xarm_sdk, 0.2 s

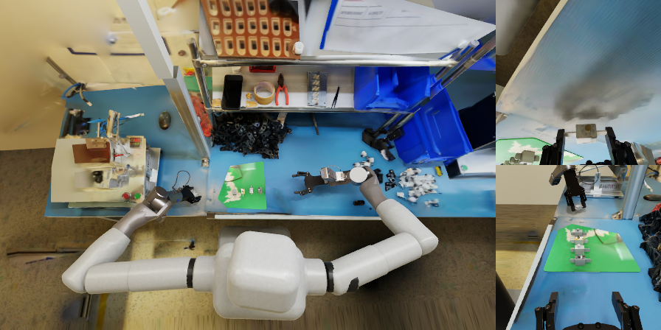R 354 -170 99, -8 94 -35, 100 8 0, 69. L 317 293 28, 31 -34 -89, 72 69 -1, 51. Camera 72 30 1203, 32 1 -95, 3 -100 -1
right.set_servo_cartesian([353.7, -170.1, 99.1, 179.5, -69.8, 95.3])
right.set_gripper_position(833)
left.set_servo_cartesian([316.6, 292.9, 27.9, -179.1, 27.3, 134.4])
left.set_gripper_position(621)

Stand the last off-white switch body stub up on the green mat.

right.set_servo_cartesian([353.6, -169.8, 99.2, 179.2, -69.8, 95.4])
right.set_gripper_position(843)
left.set_servo_cartesian([319.1, 290.9, 30.1, -178.4, 28.0, 135.2])
left.set_gripper_position(125)
